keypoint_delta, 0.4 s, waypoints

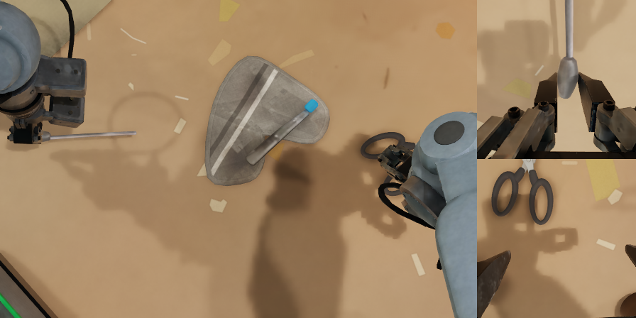R 243 831 189, 12 99 12, 67 0 -74, 101. L -304 902 304, -15 99 0, 3 0 -100, 18. Camera 960, 0 96 28, 100 0 0

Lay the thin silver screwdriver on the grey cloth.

R500500500496500503503500497 L571496507506501540524500501
